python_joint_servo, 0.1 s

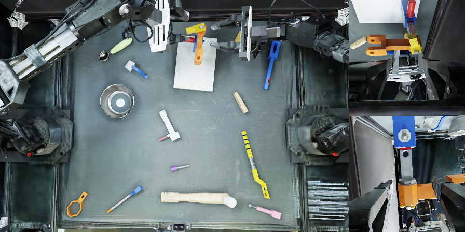R joints -62 10 35 98 51 49, 302 -111 146, 8 92 -38, -100 9 0, 45. L joints 36 17 -17 -16 56 -138, 282 -21 240, 13 -56 -82, 99 1 15, 43. Camera 1 -7 855, 8 2 -100, 0 -100 -2
right.servo_j([-1.075, 0.182, 0.603, 1.703, 0.891, 0.862])
right.gripper.move(0.045)
left.servo_j([0.629, 0.291, -0.288, -0.276, 0.982, -2.415])
left.gripper.move(0.043)

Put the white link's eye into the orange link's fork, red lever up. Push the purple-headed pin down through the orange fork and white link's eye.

right.servo_j([-1.088, 0.181, 0.611, 1.696, 0.892, 0.868])
right.gripper.move(0.046)
left.servo_j([0.601, 0.268, -0.273, -0.244, 0.939, -2.264])
left.gripper.move(0.045)
